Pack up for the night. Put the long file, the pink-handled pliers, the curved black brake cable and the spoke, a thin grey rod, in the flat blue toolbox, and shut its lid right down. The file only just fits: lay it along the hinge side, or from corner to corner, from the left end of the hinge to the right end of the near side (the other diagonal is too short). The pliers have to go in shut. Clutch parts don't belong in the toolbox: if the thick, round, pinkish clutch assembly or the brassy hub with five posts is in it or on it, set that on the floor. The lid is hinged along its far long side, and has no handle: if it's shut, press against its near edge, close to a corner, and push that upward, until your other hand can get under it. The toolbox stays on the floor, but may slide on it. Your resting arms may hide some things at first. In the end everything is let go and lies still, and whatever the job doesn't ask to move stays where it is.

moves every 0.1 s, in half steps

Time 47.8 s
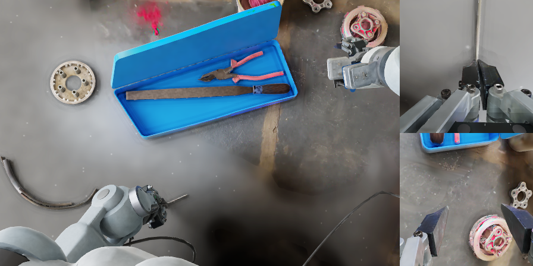C580 R574824347477591533481462591060e600722237 L477858271524597507459503591002e412746194

Le492500506
L500490500e487496506
L500478500
L503446501
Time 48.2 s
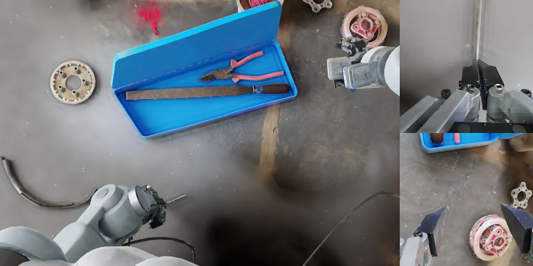C580 R574824347477591533481462591060e600722237 L476855271524597507458504591002e410745194

L503424501
L504446505
L506478504
hold
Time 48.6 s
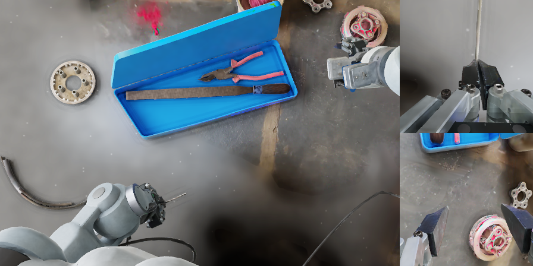C580 R574824347477591533481462591060e600722237 L477847271524597507459503591003e408744194

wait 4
L502486530
L503472560
L506464605502498499499
L507468626e568556557
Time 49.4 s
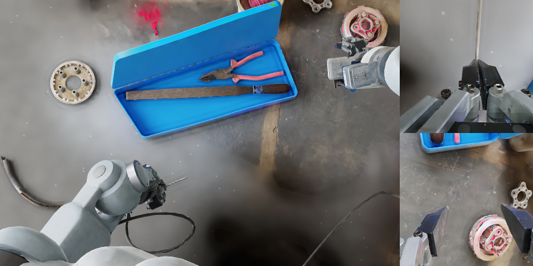C580 R574824347477591533481462591060e600722237 L477842284524597506459504591003e411749201

L506480640502494499499
L505490638502494499499
L503498637
L503498637500496500499
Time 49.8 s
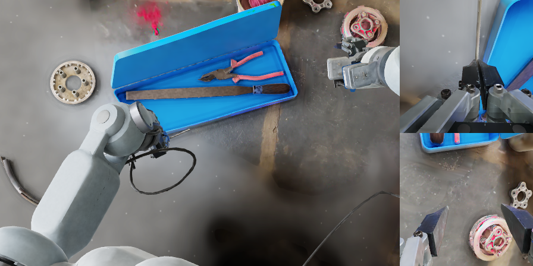C580 R574824347477591533481462591060e600722237 L479840310524597507457504590003e421758219

L500520612e551524584
L499542586e556518560
L503556536
L498554514
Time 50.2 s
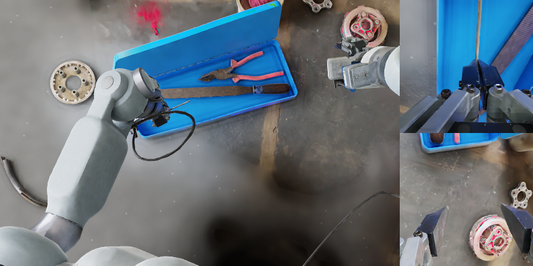C580 R574824347477591533481462591060e600722237 L479847325524597508457503590003e429761231

L501552497
L502550499
L500538500
L499528498
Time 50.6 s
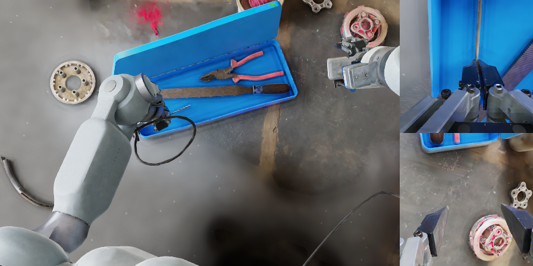C580 R574824347477591533481462591060e600722237 L479856324524597507457504590003e431762232

L501514502500498500514
L501504502500498500512
L501500502500498500509
hold
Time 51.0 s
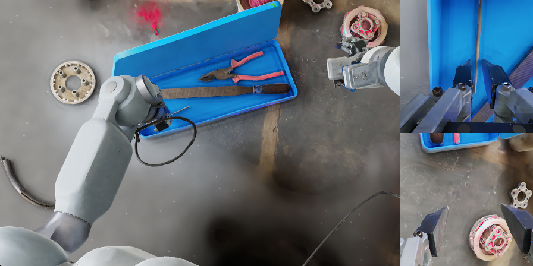C580 R574824347477591533481462591060e600722237 L479857324524597507456504590012e432762232

hold
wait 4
L496470500
L490438498
L476406491
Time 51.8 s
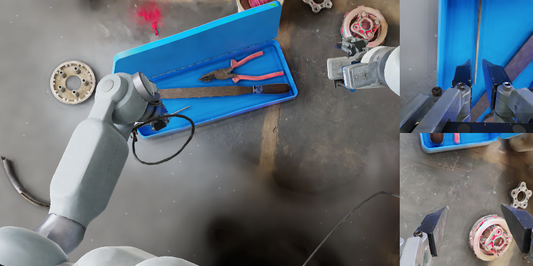C580 R574824347477591533481462591060e600722237 L477849323524597507455505589013e428761230

L463390482504502498500
L429424460503516497525
L399460442503528497525
L379490425500530500518
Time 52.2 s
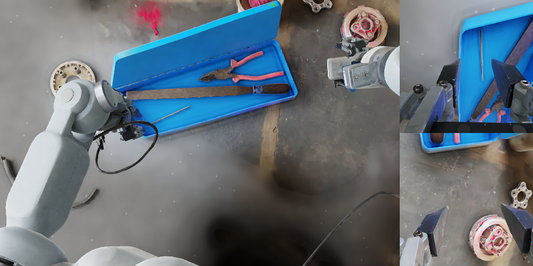C580 R574824347477591533481462591060e600722237 L463836313527596504469504595035e411755222

L382496424501530497505
L380500425501530497500
L376502424499530498500
L378500424499530498500e409422460
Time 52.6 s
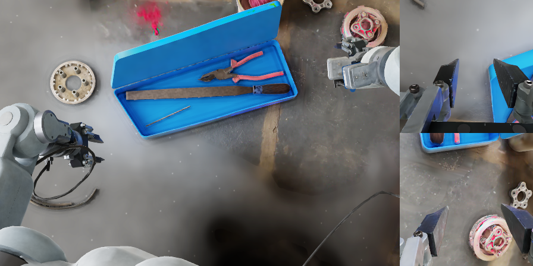C580 R574824347477591533481462591060e600722237 L441836298530595498493504600038e395743210

L376502424500528500500e417418463
L374510421498530501500
L379516421497530499500
L385544429499528498500
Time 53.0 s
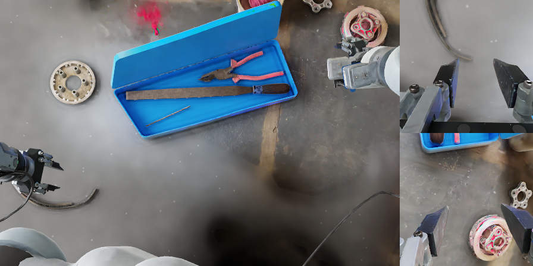C580 R574824347477591533481462591060e600722237 L418838283531595492517503598038e382729205

L393568432499528498500
L416570446496518500500
L442560458496508502500e501506508
L473532484e505510502
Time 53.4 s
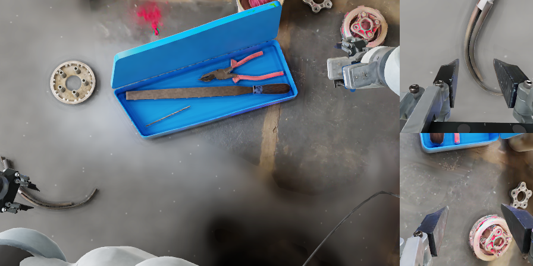C580 R574824347477591533481462591060e600722237 L404850273530595487529504596038e379726206

L492512493
hold
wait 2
L501506502
L501512502
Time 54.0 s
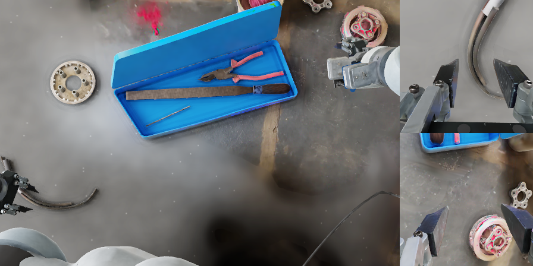C580 R574824347477591533481462591060e600722237 L403851273530595487529504596038e379727206

L501512502
L502512499
L503514501e492498512
L502510499e489494514
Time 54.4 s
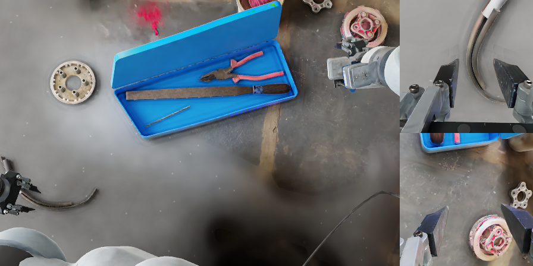C580 R574824347477591533481462591060e600722237 L404853273530595487529504596038e379728207

L498510501
L500514500
L500510500
L500508500
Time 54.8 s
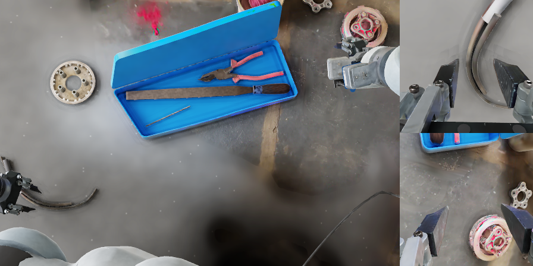C580 R574824347477591533481462591060e600722237 L403855274530595487529504596038e379728209

L500508500
L500508500e492496510
L500508500e490494511
L497508499
